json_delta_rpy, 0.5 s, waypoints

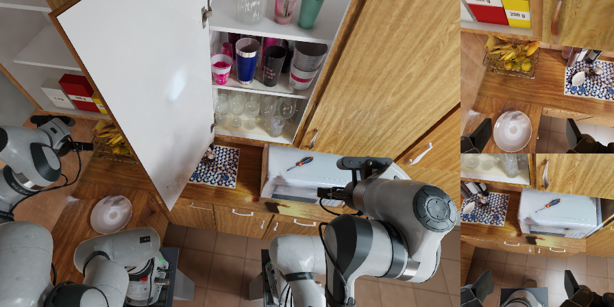R 144 -363 885, 46 -1 -89, -2 -100 1, 89. L 352 524 768, 51 2 -86, 2 -100 -1, 89. Camera -150 -37 1557, 53 -1 -85, 2 -100 2

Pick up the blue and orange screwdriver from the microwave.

{"right": {"position": {"x": 33.9, "y": 6.0, "z": -46.6}, "rotation": {"roll": -13.4, "pitch": 0.1, "yaw": -10.0}, "grip": 0.89}}
